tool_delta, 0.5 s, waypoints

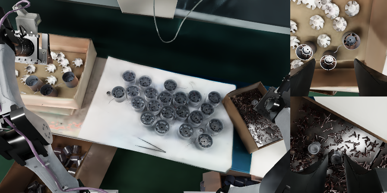R 452 747 278, 37 82 44, 77 0 -64, 28. L -372 623 425, 7 83 56, 99 0 -11, 66. Camera 814, 0 91 41, 100 0 0

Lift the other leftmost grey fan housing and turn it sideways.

R511453429514501480540 L500500500500500500501
